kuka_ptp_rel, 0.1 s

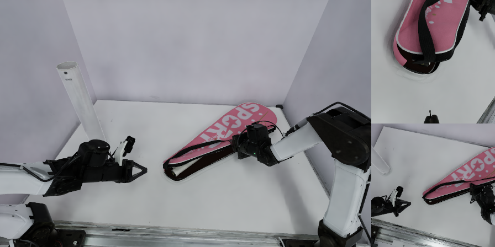R joints 26 111 44 33 2 91, 420 -197 48, 75 34 -56, 51 23 83, 2. L joints -45 64 18 14 13 -38, 202 151 118, 43 -74 -52, -41 -67 61, 0. Camera -174 7 670, 75 1 -66, 3 -100 2

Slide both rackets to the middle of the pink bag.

R: PTP_REL {A1 0.09, A2 0.19, A3 0.15, A4 -1.47, A5 0.22, A6 0.09}
R: GRIP(20.1)
